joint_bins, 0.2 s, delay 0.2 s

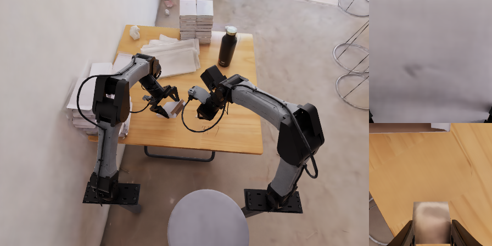R joints 37 106 85 -51 -12 -21, 311 -30 123, 12 35 -93, 87 -48 -7, 34. L joints -15 133 109 -82 44 -68, 351 98 89, -37 -62 -69, 87 -50 -2, 86. Camera -143 26 867, 48 2 -88, 4 -100 0

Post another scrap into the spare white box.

132 140 146 116 130 133 76 128 128 128 128 128 128 217
